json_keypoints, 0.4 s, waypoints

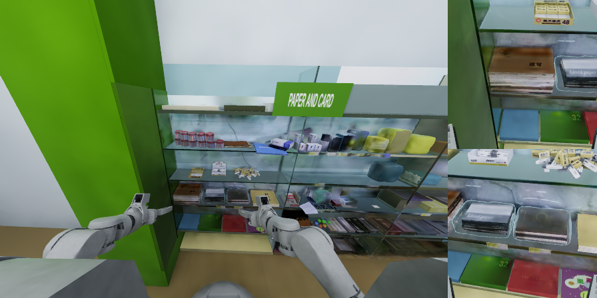R 300 -139 113, 81 12 -57, 14 -99 0, 119. L 298 363 123, 82 0 -57, 0 -100 0, 119. Base. Camera -231 25 675, 94 -1 -35, -1 -100 2
{"right": {"points": [203.0, -153.6, 181.6, 290.4, -70.7, 113.0, 310.2, -208.1, 112.7]}, "left": {"points": [199.2, 362.9, 192.1, 297.7, 293.4, 123.7, 297.7, 432.2, 123.3]}, "base": [0.0, 0.0, 0.000]}

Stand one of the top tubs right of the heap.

{"right": {"points": [203.0, -153.5, 181.6, 290.4, -70.7, 112.8, 310.2, -208.2, 112.7]}, "left": {"points": [199.2, 362.8, 192.1, 297.8, 293.4, 123.6, 297.6, 432.3, 123.4]}, "base": [20.2, -1.1, -0.002]}
